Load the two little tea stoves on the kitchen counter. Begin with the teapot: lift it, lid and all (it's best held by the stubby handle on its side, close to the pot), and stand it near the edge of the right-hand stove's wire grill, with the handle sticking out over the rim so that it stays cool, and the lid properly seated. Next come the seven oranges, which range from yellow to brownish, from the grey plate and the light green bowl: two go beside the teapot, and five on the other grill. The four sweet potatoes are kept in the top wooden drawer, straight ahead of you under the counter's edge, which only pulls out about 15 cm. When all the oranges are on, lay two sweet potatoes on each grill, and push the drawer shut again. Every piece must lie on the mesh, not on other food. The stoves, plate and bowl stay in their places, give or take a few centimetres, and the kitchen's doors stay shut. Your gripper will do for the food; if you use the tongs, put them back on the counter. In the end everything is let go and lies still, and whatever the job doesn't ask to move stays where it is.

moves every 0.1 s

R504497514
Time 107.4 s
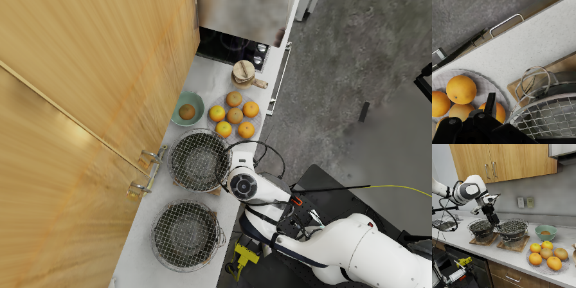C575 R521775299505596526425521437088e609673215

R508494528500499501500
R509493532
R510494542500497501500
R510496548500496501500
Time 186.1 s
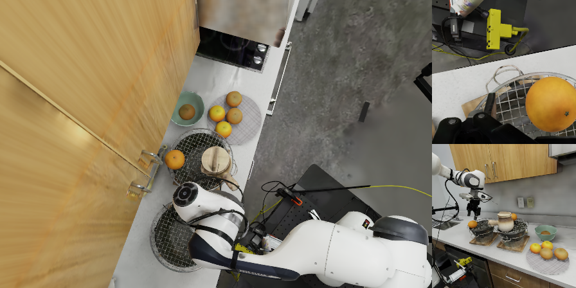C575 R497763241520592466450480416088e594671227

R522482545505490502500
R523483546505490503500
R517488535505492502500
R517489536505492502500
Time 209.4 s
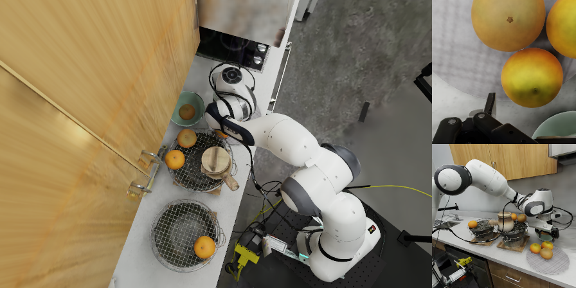C575 R503808376487599505446497416088e567694279

hold
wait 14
R499514499
R497528500
R496537501
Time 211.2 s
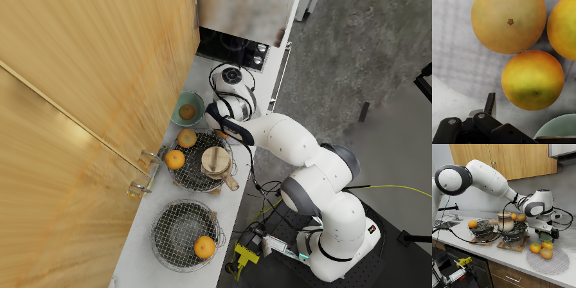C575 R503810376488599504446497416088e567695280

R494542503
R494538504
R494531505
R494523506
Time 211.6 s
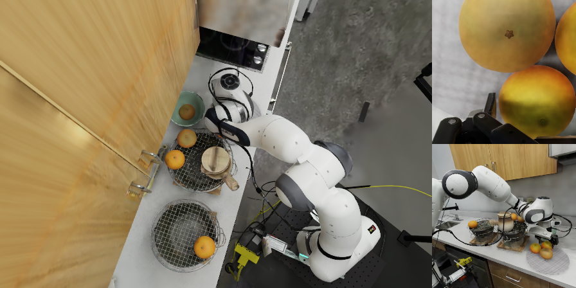C575 R503820375489599503446497416088e564699283

R494517506
R494511506
R494508506
R494505507
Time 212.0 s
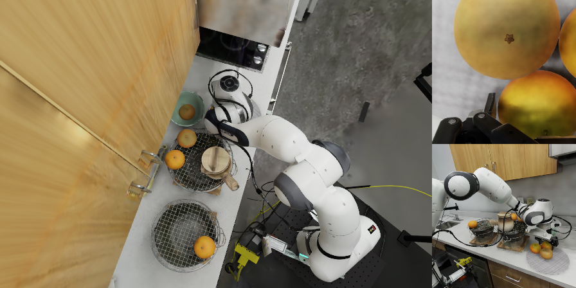C575 R503823375489599504446497416088e564700284

R494505507
R495504506
R496504505
R497502503
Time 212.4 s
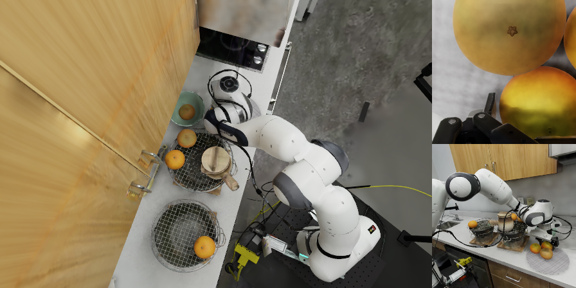C575 R502824376488599505446498416088e563701284

R498500502
R499499501500500501460
R499499499500500500460
R500499498500499500460
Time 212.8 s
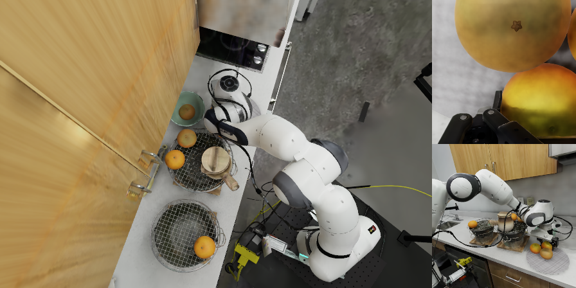C575 R502824377488599505446498416074e563702285

R500500498500499500460
R501500498500499500460
R501500498500499500460
R501500498500500500460
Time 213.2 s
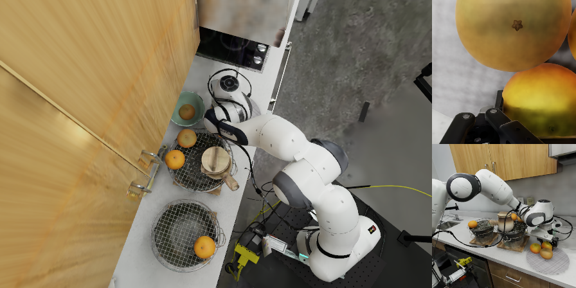C575 R501824377488599505446498416073e563702285

R501500498
R501500498
R501500498
R501500498
R501487498
R502474498
R503453495
R504436490500501498490
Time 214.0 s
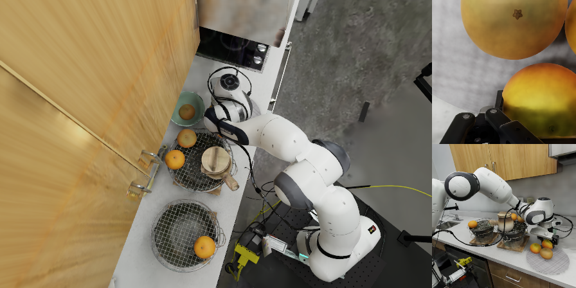C575 R500818378486599506446498416073e565699283

R507425480500502496490
R510420472501504495490
R513421464502506493490
R515424459502507492490
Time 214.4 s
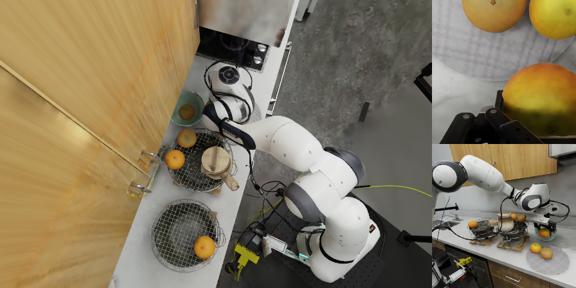C575 R498796373486599508445499416073e569690274

R515426456502508491490
R515428455503508491490
R514430455503507492490
R513431455503506493490
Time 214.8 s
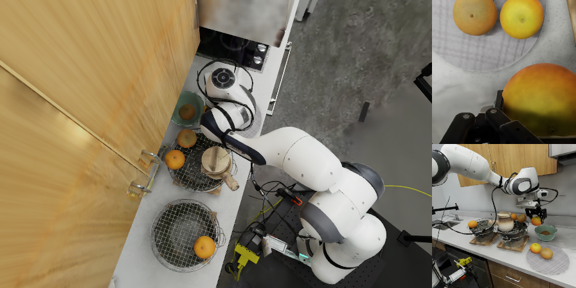C575 R497775361491599510442503418073e575681262

R512434454502506493490
R511435453502506494490
R508439450502505495490
R507441448502504495490
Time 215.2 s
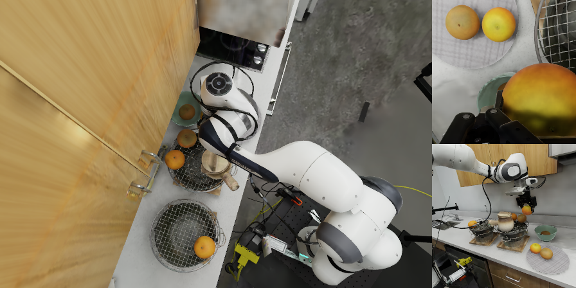C575 R495756347492599511441504419073e581675252

R507448443502504496490
R508453439502504497490
R510465442502503498490
R512475446502503499490
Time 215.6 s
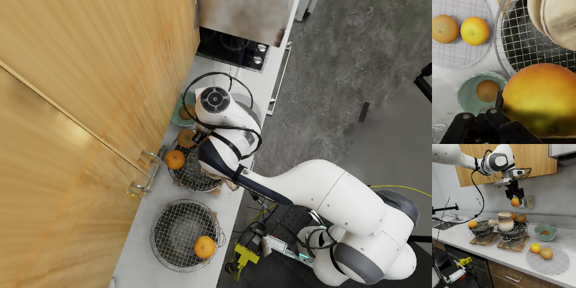C575 R491743329491599510442503419073e588672243

R513482451501503499490
R514490466501504498490
R512494465500504499490
R509497462500503499490
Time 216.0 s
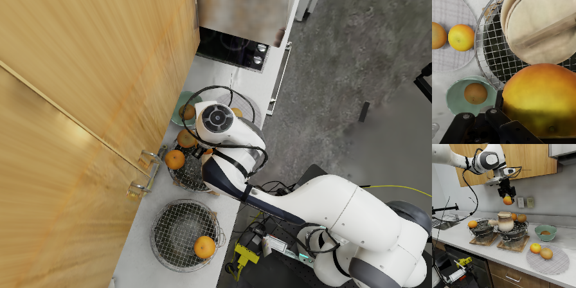C575 R491740317490599511443503418073e593671237

R506498455500503500490
R505498463500503500490
R503500463500503501490
R501502462499503502490
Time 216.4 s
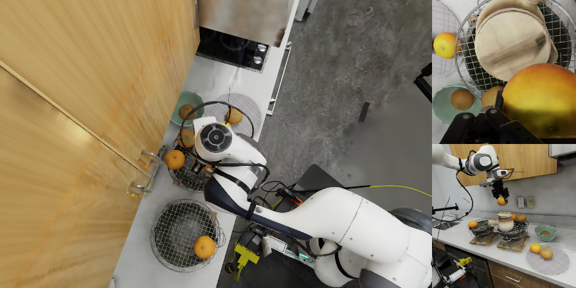C575 R490740305489599509444502417073e597671232

R497504458499503503490
R498503468500504502490
R496505467500504502490
R494506466500503502490
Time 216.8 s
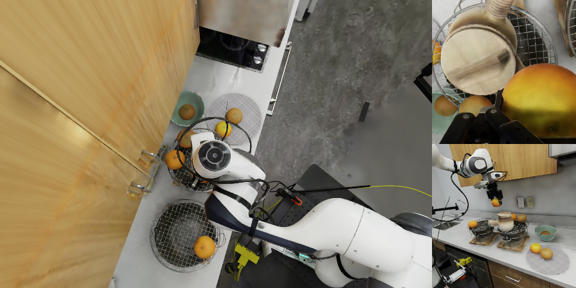C575 R487743294488599508445500417073e600671229

R491508461500503503490
R494506470500503502490
R492507470500503502490
R491508469500503502490
